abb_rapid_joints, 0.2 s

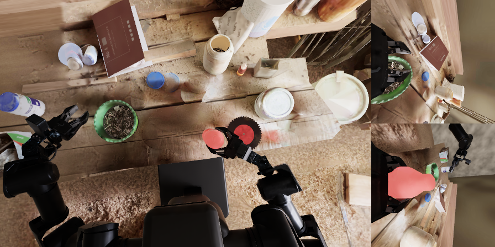R joints 46 -30 -12 -155 -16 32 38, 272 -126 182, 52 77 -37, 83 -56 0, 72. L joints 16 45 34 -125 29 56 -49, 432 396 222, 70 -47 -53, -56 -83 0, 46. Camera 287 -45 940, 7 3 -100, -10 -99 -4
T_ROB_R: MoveAbsJ [46.1,-29.8,-12.2,-154.6,-16.1,32.0,38.4], vmax, fine, tool0;
T_ROB_R: g_MoveTo 72.2;
T_ROB_L: MoveAbsJ [15.6,45.1,34.2,-125.0,28.9,56.2,-48.5], vmax, fine, tool0;
T_ROB_L: g_MoveTo 46.4;

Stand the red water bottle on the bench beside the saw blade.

T_ROB_R: MoveAbsJ [45.8,-30.2,-10.3,-153.1,-15.1,30.6,38.0], vmax, fine, tool0;
T_ROB_R: g_MoveTo 32.0;
T_ROB_L: g_MoveTo 46.2;
